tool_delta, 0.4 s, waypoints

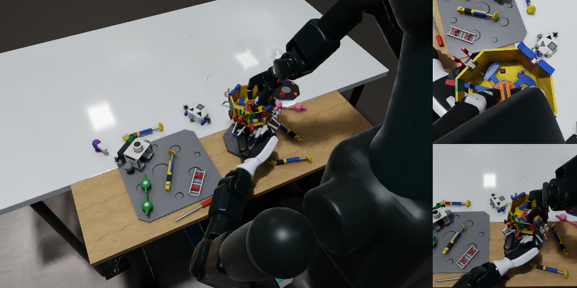R 100 725 736, -45 89 -5, -16 -3 99, 12, tips -32 66 212, -23 96 206, -28 67 143, -46 80 131, -69 89 130. L 106 797 735, -13 -15 98, 96 21 16, 41, tips 6 62 219, 0 122 214, 16 73 153, 34 84 140, 58 94 142. Camera 901, 0 78 63, 100 0 0

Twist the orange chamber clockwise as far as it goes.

R499497502489498523488t500500500 L497500499501501499459t500500500i500500500
